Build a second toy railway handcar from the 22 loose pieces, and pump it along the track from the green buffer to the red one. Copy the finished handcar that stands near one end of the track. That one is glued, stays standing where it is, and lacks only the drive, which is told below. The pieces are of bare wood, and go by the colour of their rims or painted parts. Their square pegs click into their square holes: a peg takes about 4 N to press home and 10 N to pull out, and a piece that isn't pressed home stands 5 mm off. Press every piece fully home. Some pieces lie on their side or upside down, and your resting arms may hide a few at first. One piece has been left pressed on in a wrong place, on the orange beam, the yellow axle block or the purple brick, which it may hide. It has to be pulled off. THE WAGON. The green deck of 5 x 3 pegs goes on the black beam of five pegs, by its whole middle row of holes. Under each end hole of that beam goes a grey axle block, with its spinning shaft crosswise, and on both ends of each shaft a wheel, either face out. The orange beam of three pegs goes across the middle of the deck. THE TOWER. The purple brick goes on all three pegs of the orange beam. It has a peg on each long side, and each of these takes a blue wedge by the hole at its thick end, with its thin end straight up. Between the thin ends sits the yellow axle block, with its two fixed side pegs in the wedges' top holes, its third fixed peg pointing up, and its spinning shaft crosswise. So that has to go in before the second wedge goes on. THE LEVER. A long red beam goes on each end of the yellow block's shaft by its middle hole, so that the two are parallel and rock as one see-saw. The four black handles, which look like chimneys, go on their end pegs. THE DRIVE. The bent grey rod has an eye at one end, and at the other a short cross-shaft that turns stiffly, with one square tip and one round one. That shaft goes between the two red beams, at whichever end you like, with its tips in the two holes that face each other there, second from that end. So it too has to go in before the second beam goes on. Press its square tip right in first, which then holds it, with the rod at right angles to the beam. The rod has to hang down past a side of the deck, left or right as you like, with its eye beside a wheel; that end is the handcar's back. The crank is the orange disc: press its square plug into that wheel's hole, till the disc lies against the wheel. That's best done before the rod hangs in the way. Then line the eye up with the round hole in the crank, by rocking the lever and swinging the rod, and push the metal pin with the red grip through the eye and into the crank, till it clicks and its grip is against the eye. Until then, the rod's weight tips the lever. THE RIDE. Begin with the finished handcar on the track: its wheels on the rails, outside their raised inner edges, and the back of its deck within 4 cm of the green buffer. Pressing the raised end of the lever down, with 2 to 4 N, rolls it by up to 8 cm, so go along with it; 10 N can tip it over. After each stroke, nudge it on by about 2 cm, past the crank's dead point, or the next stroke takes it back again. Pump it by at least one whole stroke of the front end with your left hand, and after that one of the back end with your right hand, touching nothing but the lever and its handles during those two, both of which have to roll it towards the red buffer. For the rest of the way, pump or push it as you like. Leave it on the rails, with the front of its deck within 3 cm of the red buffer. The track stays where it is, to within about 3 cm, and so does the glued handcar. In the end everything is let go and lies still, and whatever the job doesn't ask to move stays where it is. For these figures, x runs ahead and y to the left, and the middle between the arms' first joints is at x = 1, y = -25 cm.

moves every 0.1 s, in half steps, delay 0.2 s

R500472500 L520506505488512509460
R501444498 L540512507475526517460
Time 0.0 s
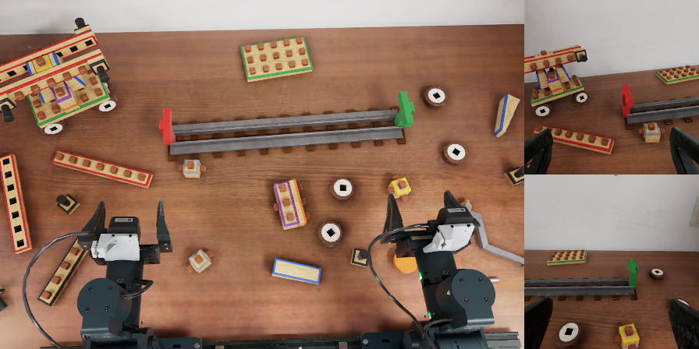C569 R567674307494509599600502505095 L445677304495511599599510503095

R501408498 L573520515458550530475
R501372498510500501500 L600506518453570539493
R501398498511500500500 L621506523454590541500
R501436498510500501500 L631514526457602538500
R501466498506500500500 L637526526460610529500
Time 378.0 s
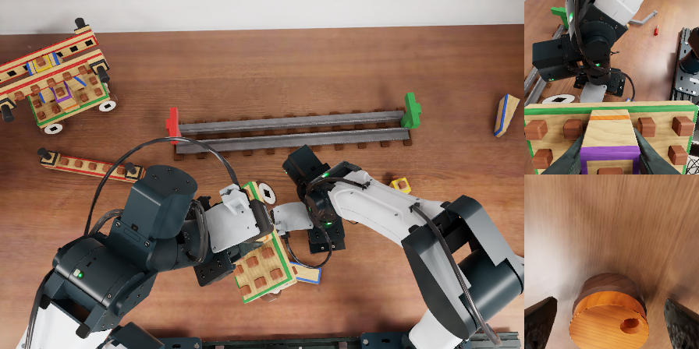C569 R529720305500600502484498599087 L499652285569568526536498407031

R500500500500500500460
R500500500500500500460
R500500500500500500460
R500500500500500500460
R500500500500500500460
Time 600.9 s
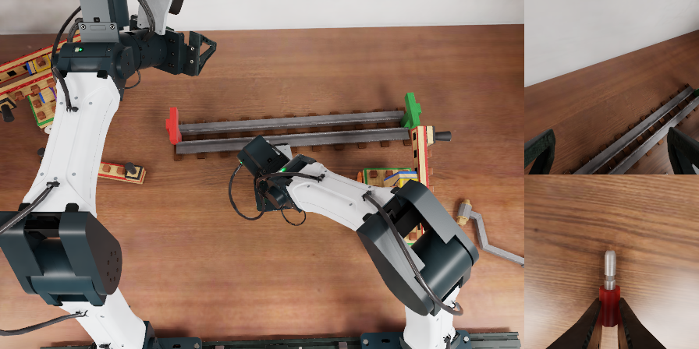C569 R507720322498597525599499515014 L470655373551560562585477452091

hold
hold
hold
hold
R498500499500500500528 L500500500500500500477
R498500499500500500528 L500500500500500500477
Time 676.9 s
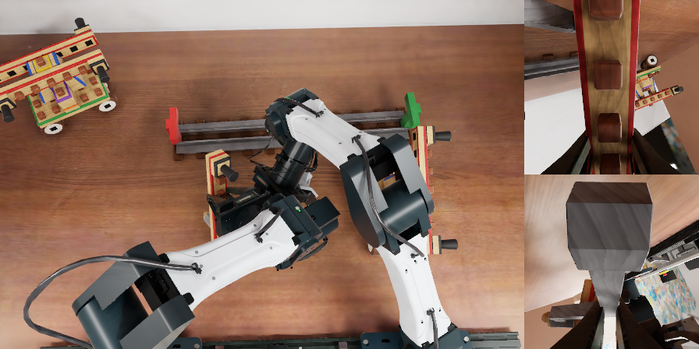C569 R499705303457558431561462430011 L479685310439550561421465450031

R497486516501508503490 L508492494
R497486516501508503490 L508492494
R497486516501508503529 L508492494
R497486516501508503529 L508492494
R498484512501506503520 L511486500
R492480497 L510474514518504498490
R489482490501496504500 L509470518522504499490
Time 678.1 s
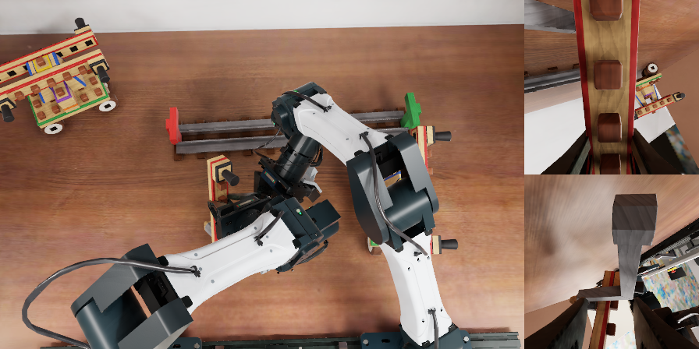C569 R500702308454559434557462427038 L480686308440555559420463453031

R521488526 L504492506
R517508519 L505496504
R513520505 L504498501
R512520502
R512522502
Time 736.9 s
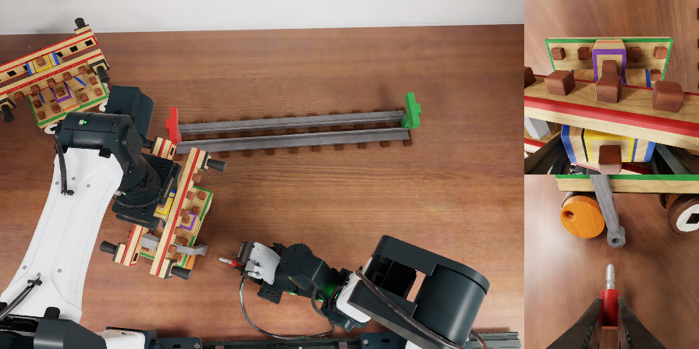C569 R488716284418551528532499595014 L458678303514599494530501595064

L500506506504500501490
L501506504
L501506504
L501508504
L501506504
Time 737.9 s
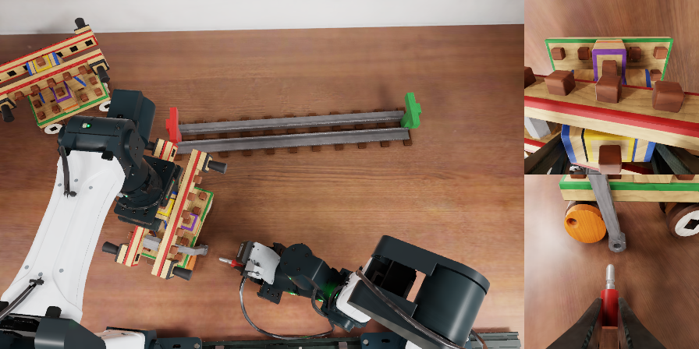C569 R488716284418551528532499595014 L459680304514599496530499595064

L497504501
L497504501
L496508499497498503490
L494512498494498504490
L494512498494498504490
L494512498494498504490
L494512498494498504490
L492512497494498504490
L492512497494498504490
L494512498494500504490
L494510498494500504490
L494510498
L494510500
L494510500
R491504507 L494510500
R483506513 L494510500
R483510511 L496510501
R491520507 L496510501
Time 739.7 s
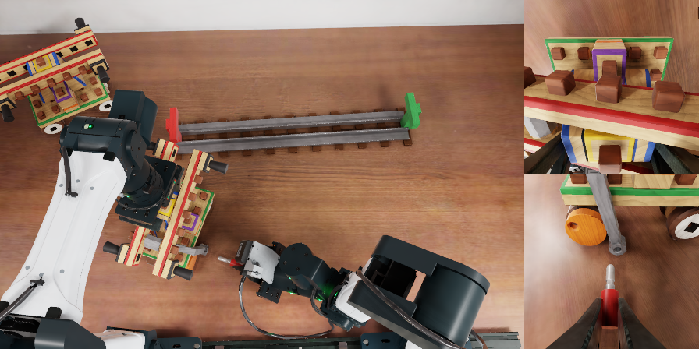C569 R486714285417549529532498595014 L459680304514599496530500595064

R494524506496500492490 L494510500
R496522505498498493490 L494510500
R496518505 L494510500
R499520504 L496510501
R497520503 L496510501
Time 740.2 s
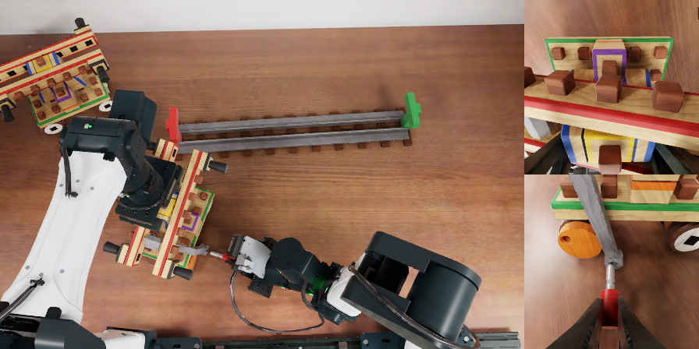C569 R484715287418549528531498595014 L459680304514599496530500595064

R499522502498500495490 L494510500
R500522500496500494490 L494510500
R500522500496500494490 L494510500
R497520501 L496510501
R498522499 L496510501
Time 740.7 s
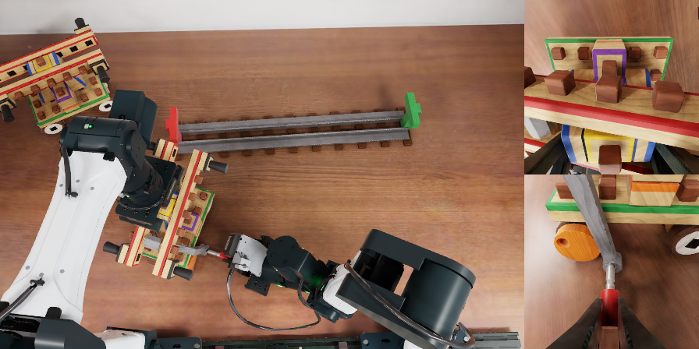C569 R482715288418549528531498595014 L459680304514599496530500595064

R501522498 L494510500
R503522497 L494510500
R505518498 L494510500
R505518498 L496510501
R505518498 L496510501
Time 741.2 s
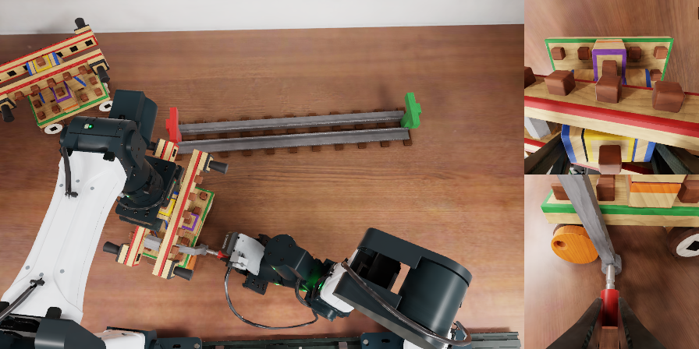C569 R481715288418550528531498595014 L459680304514599496530500595064

R503516497 L494510500
R503510499 L494510500
L494510500
L496510501
L496510501
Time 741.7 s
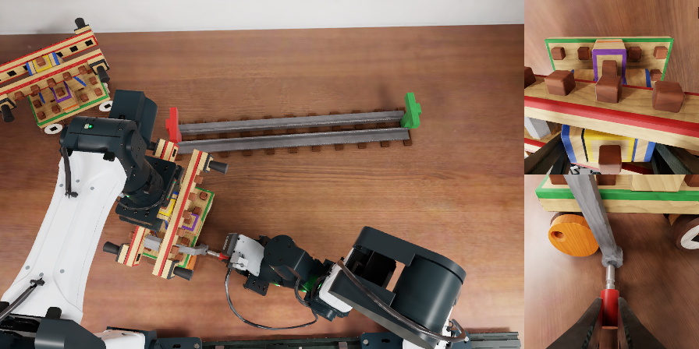C569 R482718288419551528531498595014 L459680304514599496530500595064

R505500498 L494510500
R510500497 L494510500
R511500498 L494510500
R514498496499500497490 L496510501
R511500498 L496510501
R507498498 L494510500
R502492501 L494510500
R499492502 L494510500
R499492504 L496510501
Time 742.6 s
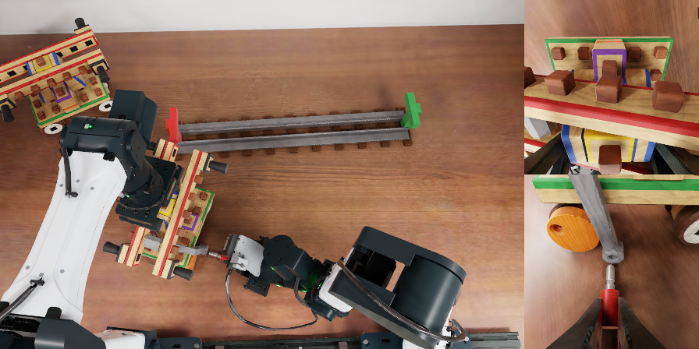C569 R482719288420553527531499595014 L459680304514599496530500595064

R497494503 L496510501
R497494503 L496510501
R497494503 L494510500
R497494503 L494510500
R499494504 L494510500
R499496502 L496510501
R499496502 L496510501
L494510500
L494510500
L494510500
L496510501
L496510501
L496510501
L494510500
R504496499 L494510500
R509494499 L494510500
R511492498501502503490 L494510500
R511492498 L496510501
R510494495 L496510501
R510498495 L496510501
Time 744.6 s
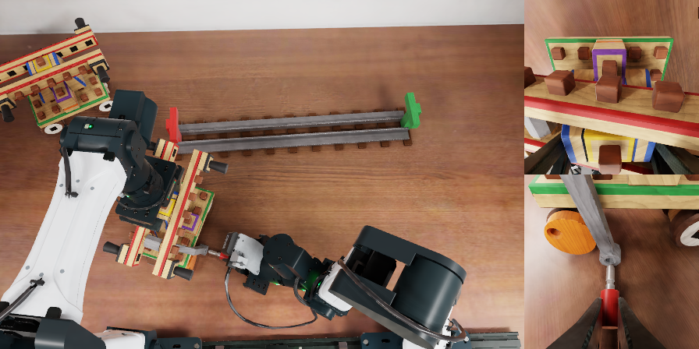C569 R482718288419552528532498595014 L459680304514599496530500595064

R508498496 L494510500
R503500497 L494510500
L494510500
R500500500 L496510501
L496510501
L494510500
L494510500
L494510500
L496510501
L496510501
L496510501
L494510500
R496504499 L494510500
R494504498 L494510500
R494506500 L496510501
R491508501 L496510501
R487508502 L494510500
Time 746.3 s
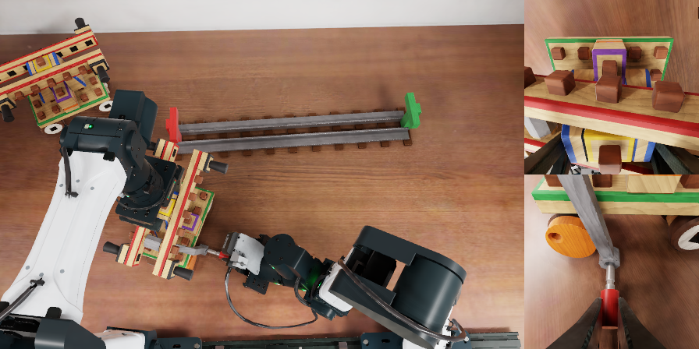C569 R482717289419551528532498595014 L459680304514599496530500595064

R482508504 L494510500
R480506504 L494510500
R478506501 L496510501
R477502500500498500490 L496510501
R477500500 L494510500
R477498500499498502490 L494510500
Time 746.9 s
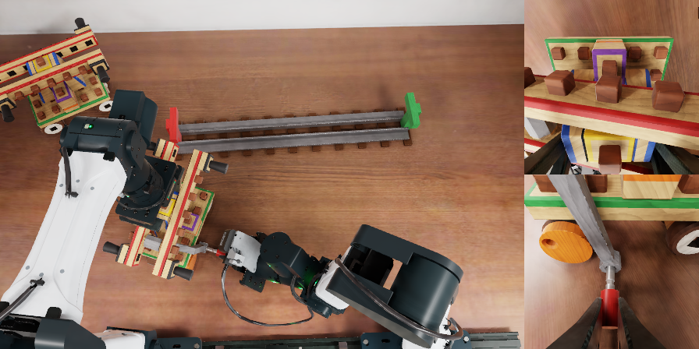C569 R480717290419551529533498595014 L459680304514599496530500595064

R477498498 L494510500
R480500497 L496510501
R480500497 L496510501
R482500498 L496510501
R482500498 L494510500
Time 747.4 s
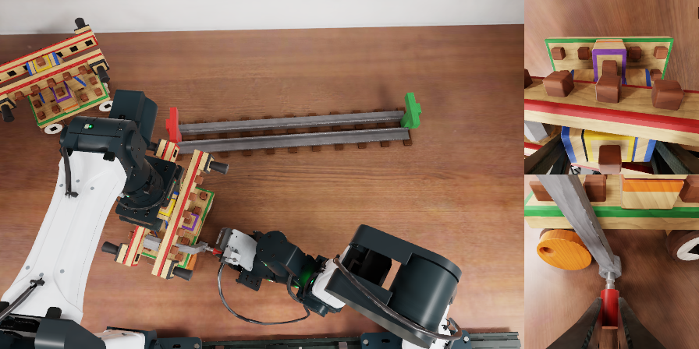C569 R479717291419551530533498594014 L459680304514599496530500595064

R482500498 L494510500
R482500498 L494510500
R486498497 L496510501
R490498499 L496510501
R490498499 L494510500
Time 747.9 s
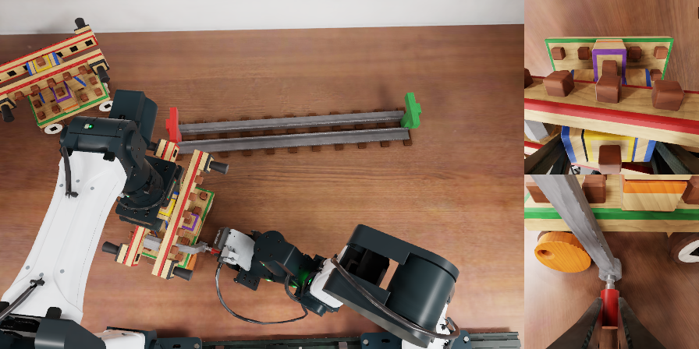C569 R478717291419551530533498594014 L459680304514599496530500595064

R490498499 L494510500
R494498498 L496510501
R501496498 L496510501
R506496496 L496510501
R510496495 L494510500
R515496495498498499490 L494510500
R519496494 L494510500
R519496494 L496510501
R519496494 L496510501
R518496491 L496510501
R518496491 L496510501
R518496491 L496510501
R520496492 L494510500
R515496495 L494510500
R511498500 L494510500
R506500502 L496510501
R506500502 L496510501
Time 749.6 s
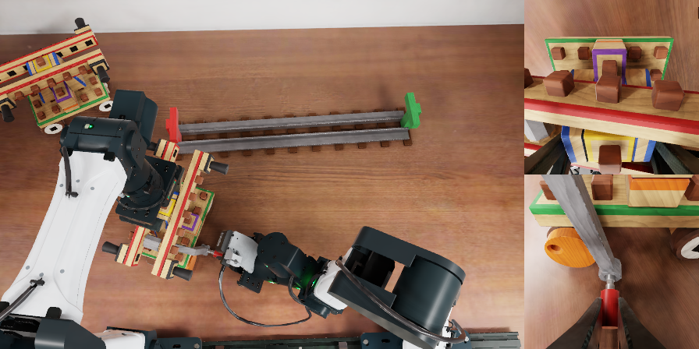C569 R479717289419551528532499595014 L459680304514599496530500595064

R504502501 L496510501
L496510501
L496510501
L494510500
L494510500
R495498479 L496510501
R490494463 L496510501
R488492466 L496510501
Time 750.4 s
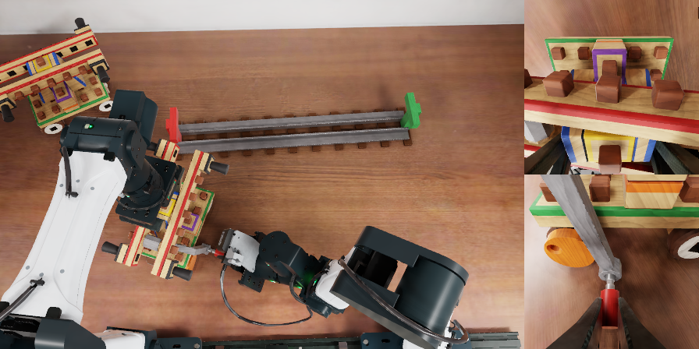C569 R480716289419551528532499595014 L459680304514599496530500595064

R484490467 L494510500
R485488471 L494510500
R485490471 L496510501
R489490482 L496510501
R490492486 L496510501
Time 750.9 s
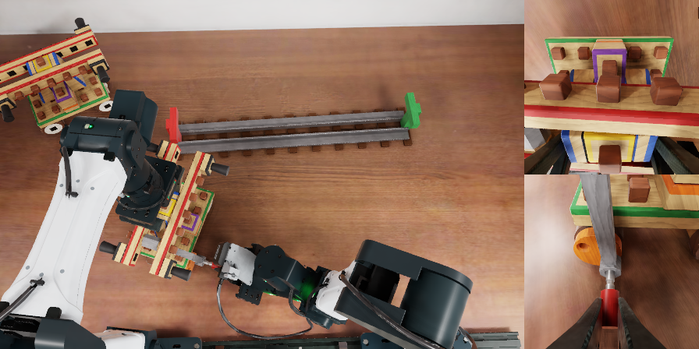C569 R478715282419552526530498596014 L459680304514599496530500595064

R491492484 L494510500
R488492481 L494510500
R488492481 L496510501
R489492482 L496510501
R491492484 L496510501
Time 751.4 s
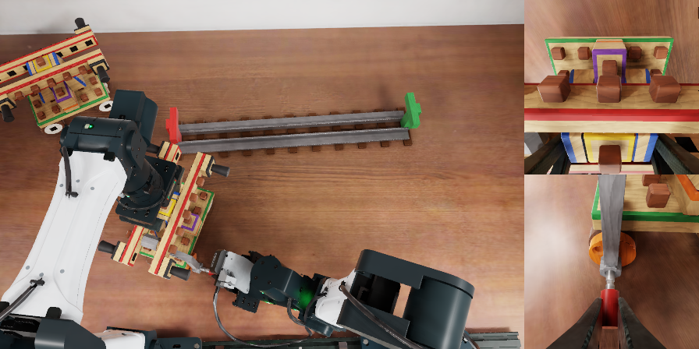C569 R477715279419552527530498595014 L459680304514599496530500595064

R489492488 L494510500
R493494491 L494510500
R492494493 L496510501
R493494495 L496510501
R493492495 L496510501
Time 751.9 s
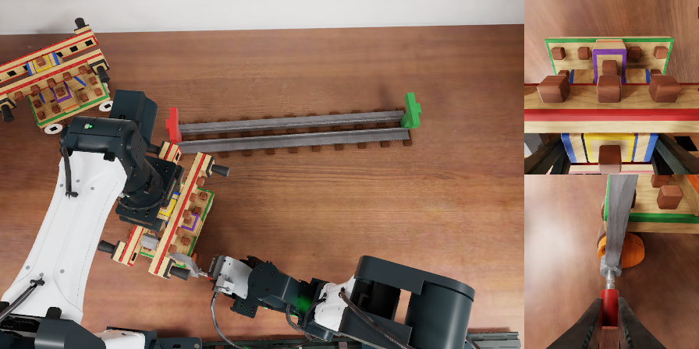C569 R477714277419552527531498595014 L459680304514599496530500595064

R493494495 L494510500
R493494495 L494510500
R493494495 L496510501
R494494498 L496510501
R496494501 L496510501
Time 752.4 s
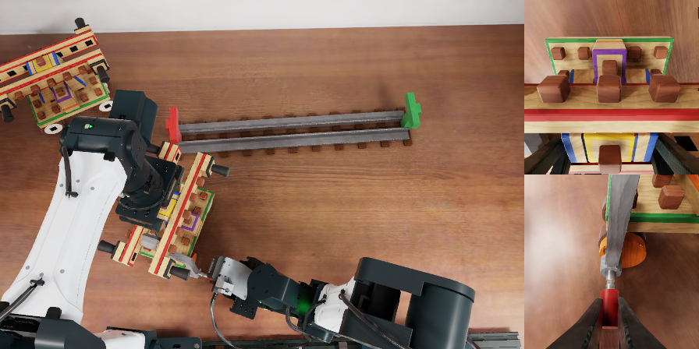C569 R477714277419552528531498595014 L459680304514599496530500595064

R495494502 L494510500
R496494501 L494510500
R496494501 L496510501
R496496501 L496510501
R497496503 L496510501
R497496503 L494510500
R497496503 L494510500
R497496503 L496510501
R497496503 L496510501
R497496503 L496510501
R497496503 L494510500
R497496501 L494510500
R497496501 L496510501
R497496503 L496510501
L496510501
L494510500
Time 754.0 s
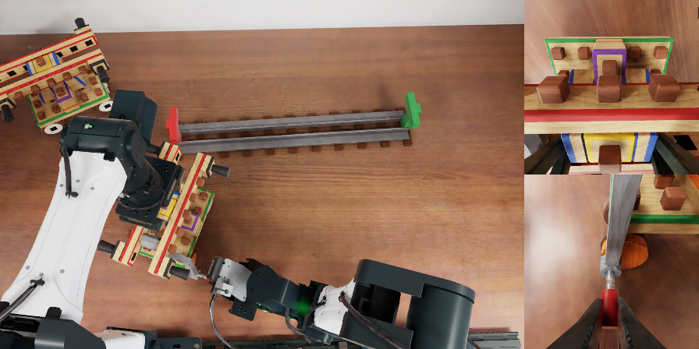C569 R476714276419552528532499595014 L459680304514599496530500595064

L494510500
L496510501
L496510501
R496500501501500498490 L496510501
R492500504503502499490 L496510501
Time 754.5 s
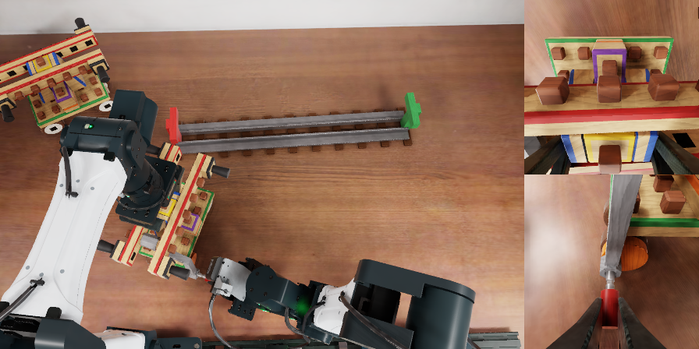C569 R476714277419552528532499595014 L459680304514599496530500595064

R490498505 L496510501
R490500505 L494510500
R487498506 L494510500
R487496506 L496510501
R487496506504502501490 L496510501
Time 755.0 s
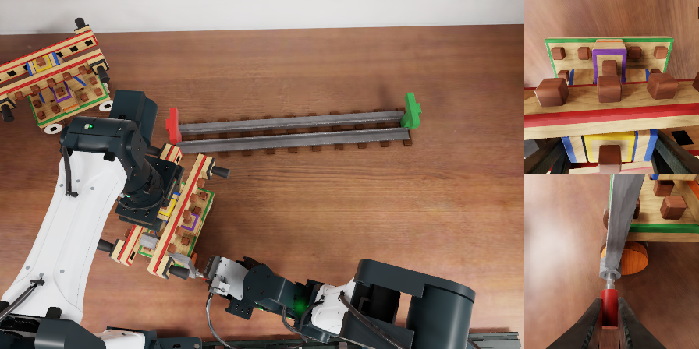C569 R475713277419552528532499595014 L459680304514599496530500595064

R487496506 L496510501
R485494505503502503490 L494510500
R481492506 L494510500
R478492507 L496510501
R476492509503500503490 L496510501
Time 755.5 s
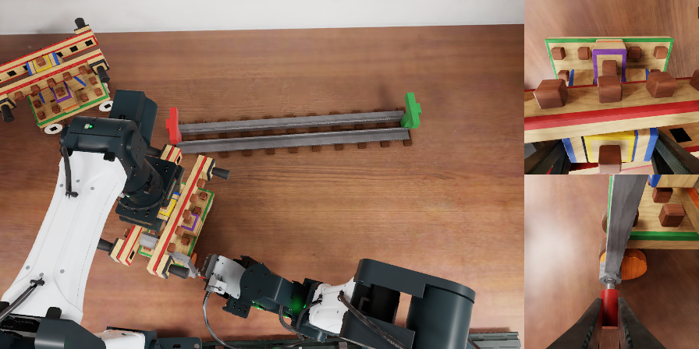C569 R473712278419551529532498595014 L459680304514599496530500595064

R473490510502500505490 L496510501
R470488508504500508490 L494510500
R470486508504500508490 L494510500
R470484508504500508490 L496510501
R474484508504500508490 L496510499
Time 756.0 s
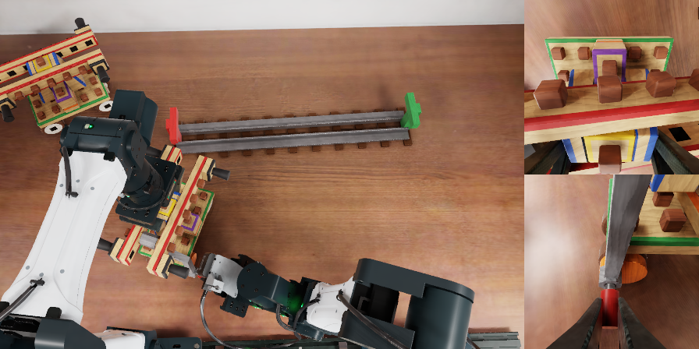C569 R472712278419552529532498595014 L459680304513599496530500595064

R474484508504500508490 L496510499
R474484508504500508490 L496510501
R474484508504500508490 L496510501
R474484508504500508490 L496510501
R474484508504500508490 L496510501
R474484508504500508490 L496510501
R474484508504500508490 L496510501
R474484508504500508490 L496510501
R474484508504500508490 L496510501
R479486505502500505490 L496510499
R486488504 L496510501
R490490503501500503490 L496510501
R494492500502500501490 L496510501
R498494499 L496510501
R500498500501502498490 L496510501
L496510501
L496510501
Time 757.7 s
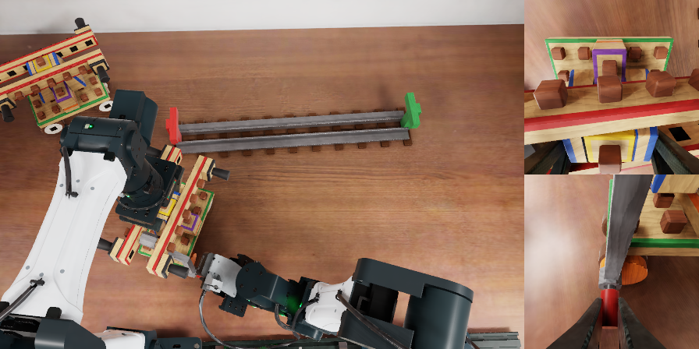C569 R472712278419552529532498595014 L459680304513599496530500595064

L496510501
L496510499
L496510499
L496510501
L496510501
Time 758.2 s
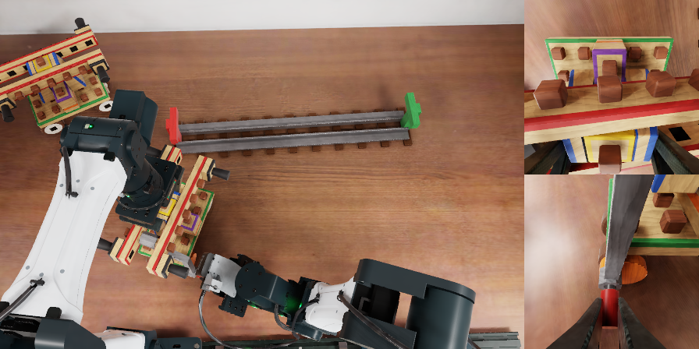C569 R472712278420552529533498594014 L459680304513599496530500595064

L496510501
L496510499
R491496501501500504490 L496510499
R486494504502500507490 L496510501
R484494503502500507490 L496510501
R477490505504498508490 L496510501
R472484507503498510490 L496510501
R470482508502498511490 L496510501
R468480508502498511490 L496510499
R468480508502498511490 L496510499
R470480508502498511490 L496510499
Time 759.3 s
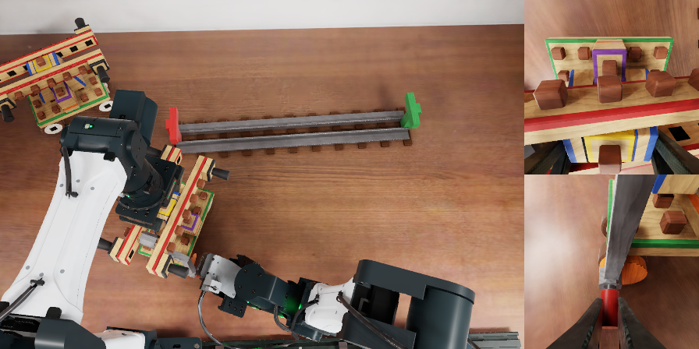C569 R472712278420552530533497594014 L459680304513599496531500595064

R470480508502498511490 L496510499
R470480507502498511490 L498510499
R470480507502498511490 L498510499
R470480507502498511490 L496510499
R470480508502498511490 L496510499
R470482508502498511490 L496510499
R470480507502498511490 L496510499
R470480507502498511490 L498510499
R477484505503498510490 L498510499
R482486504502498507490 L498510499
R489488502501498504490 L496510499
R493490502501500503490 L496510499
R493490502 L498510499
R496494501499500502490 L498510499
R500498500 L498510499
L496510499
L496510499
L498510499
L498510499
L498510499
L496510499
L496510499
L498510499
R493496502501500503490 L498510499
R484494503502500507490 L498510499
R484494503502500507490 L496510499
R477486505503500510490 L498510499
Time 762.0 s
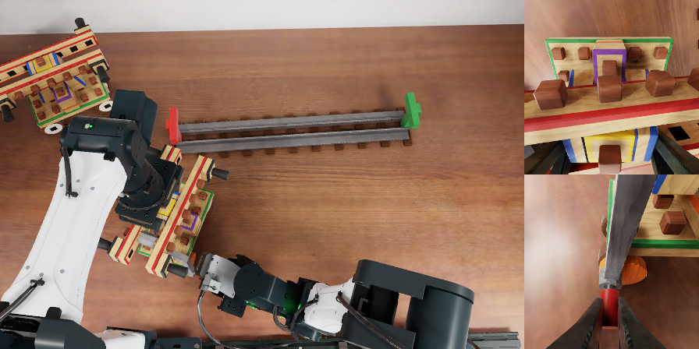C569 R472712278420552530533497594014 L459680304513599496531500595064

R472480507503500510490 L499510497
R470478508503500510490 L501510498
R468476508503500510490 L501510498
R468476508502500511490 L501510498
R468476508502500511490 L499510497
R468476508503500510490 L499510497
R470478508503498510490 L501510498
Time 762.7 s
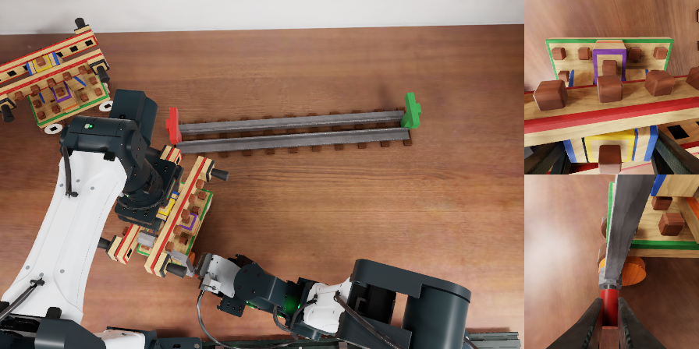C569 R471712278419551530533497594014 L458680304512599497531500595064

R468476508503498510490 L501510498
R473478505503498510490 L503510499
R475478506503498510490 L503510499494496498490
R475480506504498508490 L503510499494496498490
R475480506504498508490 L503510497494496498490
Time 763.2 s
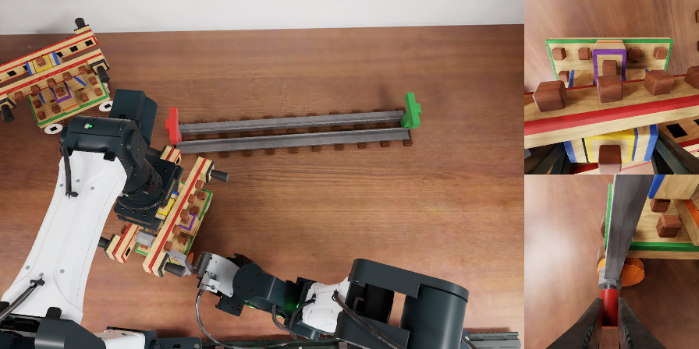C569 R471712279419550530534497594014 L458680304511599497532500595064

R475478506503498510490 L503510497494496498490
R480482504501498504490 L503510497494496498490
R486486504501498503490 L504510495494496498490
R490486503500500500490 L504510495494496498490
R495488502499500497490 L504510495494496498490
R498490499 L504510495494496498490
R501496498499500497490 L504510495494496498490
R501496498 L504510495492496497490
R501496498 L504510495492496497490
R501496498 L503510497494496498490
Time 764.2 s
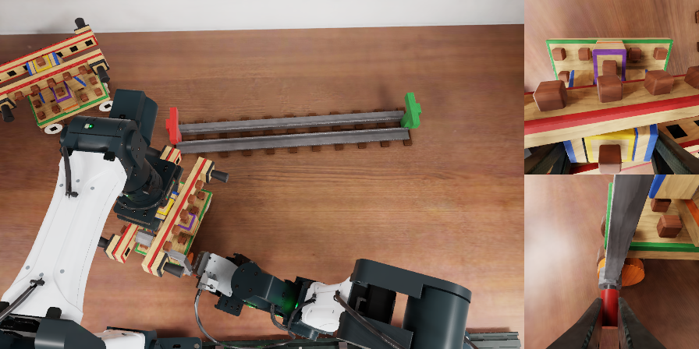C569 R471712279420551530534497594014 L458680304511599497532500595064

R500496500 L505510498494496498490
R501496498 L504510495494496498490
R501496498 L504510495494496498490
R500496500 L504510495494496498490
R500496500 L504510495492496497490
R498496499 L504510495492496497490
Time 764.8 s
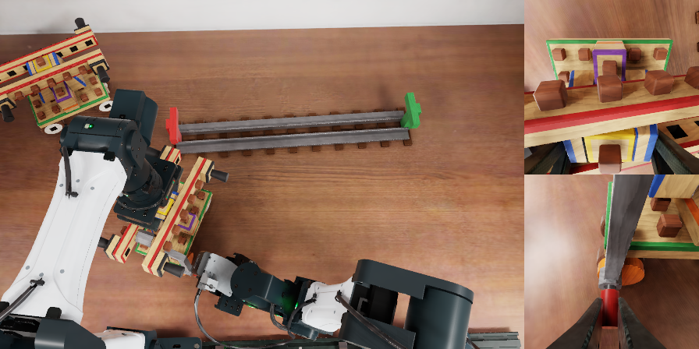C569 R471712279420552530534497594014 L458680304511599497532500595064

L503510497494496498490
R498496499 L505510498495496496490
L503510497494496498490
L504510495492496497490
L504510495492496497490
L505510498495496496490
L505510498495496496490
L504510495492496497490
R505498498 L504510495492498497490
R510498495 L506510496494498498490
R515498495 L505510498495496496490
R520498492 L503510497495496496490
R525498490 L504510495492498497490
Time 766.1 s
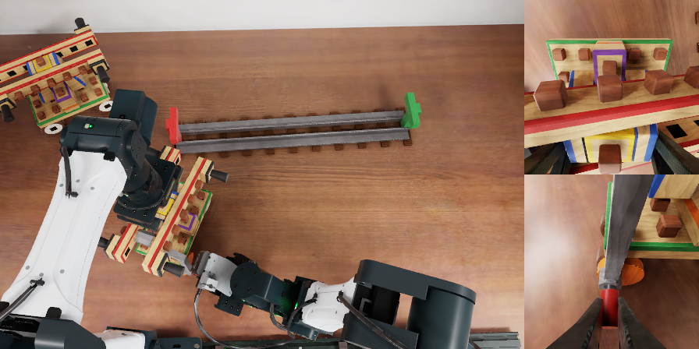C569 R471711279420553530534497594014 L458680304511599497532500595064

R529498489 L504510495492498497490
R524502491 L506510496494498498490
R520504492 L505510498
R517506493 L503510497
R515506493 L501510496494500498490
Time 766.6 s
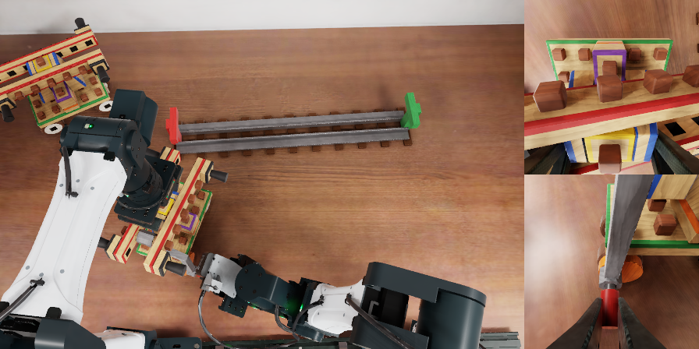C569 R473710278420552530534497594014 L458680304511599497530500595064

R515506493 L501510496494500498490
R515506493 L501510496494500498490
R513506494 L501510496494502498490
R511508500 L501510496494504498490
R508510501 L501510496496504499490
R508510501 L501510496496506499490
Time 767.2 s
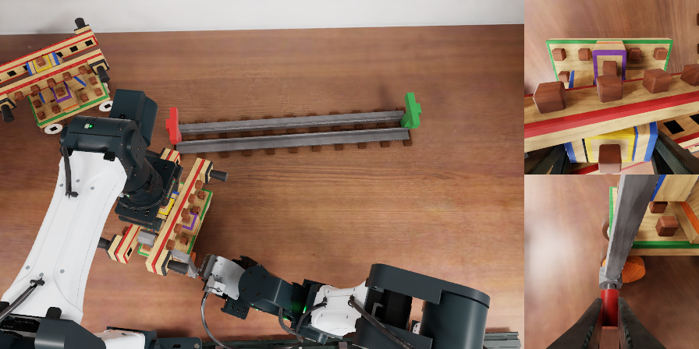C569 R474710277419551530533497594014 L458680304512599497528500596064

R508510503 L501510496496506501490
R508510503 L501510496496506501490
R506510502 L499510496496506501490
R509506499 L499510496496506501490
R511502498499498497490 L499510496496506501490
R514498496499496497490 L499510496496506501490
R515494495501494496490 L499510496496506501490
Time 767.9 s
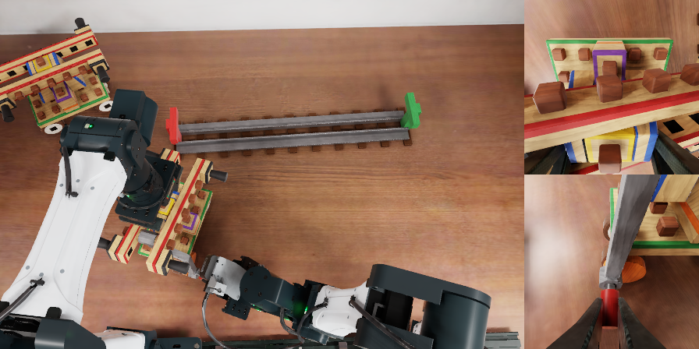C569 R474709277419551529533498594014 L458680304512599497527500596064

R511496498 L497510497496508501490
R508498503 L495510496496510501490
R504502506 L495512496497510503490
R504500508 L494512498497512503490
R506502508 L495512496497510503490
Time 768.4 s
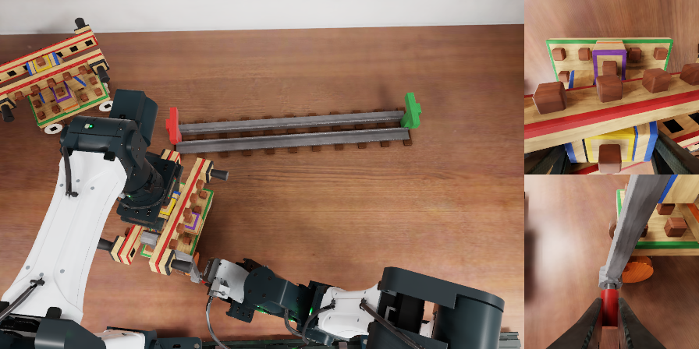C569 R475709275419552527530498595014 L459680304514599496526500597064

R506502508 L495510496497512503490
R504502508 L495512496497512503490
R504502508 L495512496497512503490
R502502505 L495510496497512503490
R502502505 L495510496497512503490
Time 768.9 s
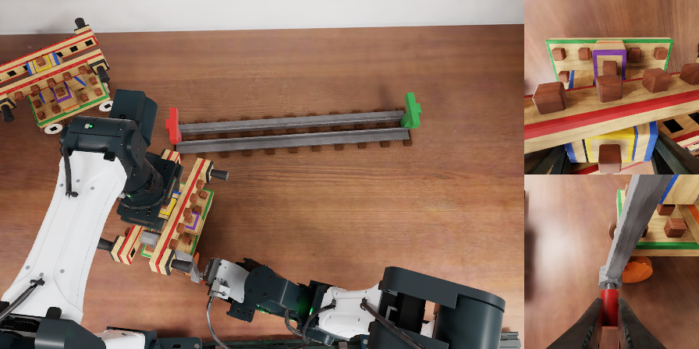C569 R476709275419552527529497596014 L459680304514599496526500597064

L495512496497512503490
L495512496497512503490
L495512496497512503490
L495510496497512503490
R503508503 L495512496497512503490
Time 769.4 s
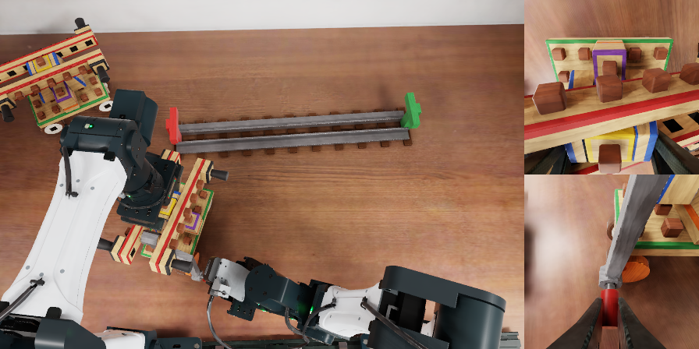C569 R476709276419552527530497595014 L459680304514599496525500597064

R505512504498498499490 L495512496497512503490
R507518505 L495512496497512503490
R507522505 L495510496497512503490
R506528502 L492510497497512503490
R504530501498496495490 L492512497496512505490
R504532501498496495490 L492512497496512505490
R504532499496496494490 L492512497496512505490
